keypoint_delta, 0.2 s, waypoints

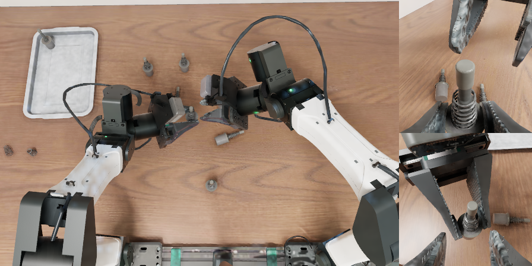R -1 696 289, -82 57 4, 4 -1 100, 36. L -38 741 292, 89 33 32, 34 -1 -94, 26. Camera 888, -2 95 32, 100 2 0

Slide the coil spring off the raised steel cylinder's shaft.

R476523506503501501504506492 L500500500491500524509500476
